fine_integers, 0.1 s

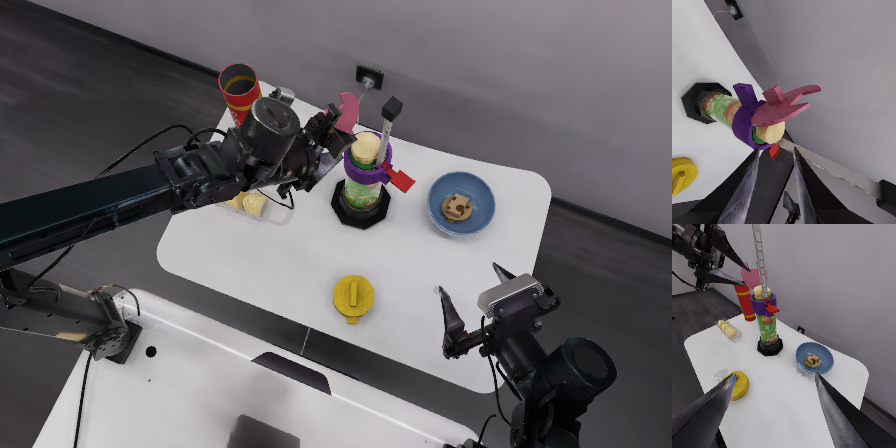R 257 -211 242, 69 64 -34, 68 -73 0, 87. L 377 30 284, 66 -47 -58, 47 -34 81, 37. Camera 75 -68 912, 28 10 -95, 34 -94 0
25724,-21055,24218,-21199,-8378,-14815,8701,37709,3007,28392,19942,10251,5249,3728

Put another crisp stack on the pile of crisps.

25743,-21061,24230,-21210,-8365,-14826,8780,34720,4109,28854,21035,9583,4935,3738
